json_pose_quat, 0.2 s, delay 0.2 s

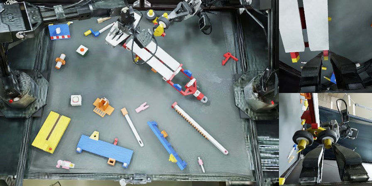R 264 -106 153, -63 77 8, -16 -23 96, 14. L 171 75 129, -1 4 -100, -81 58 4, 10. Camera -362 5 993, 35 0 -93, 1 -100 0
{"right": {"position": [0.264, -0.106, 0.153], "rotation": [0.150, 0.312, -0.603, -0.718], "gripper": 0.014}, "left": {"position": [0.171, 0.075, 0.129], "rotation": [0.004, -0.457, 0.889, 0.023], "gripper": 0.010}}

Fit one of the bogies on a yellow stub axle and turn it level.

{"right": {"gripper": 0.000}, "left": {"position": [0.171, 0.070, 0.135], "rotation": [0.004, -0.457, 0.889, 0.014], "gripper": 0.000}}
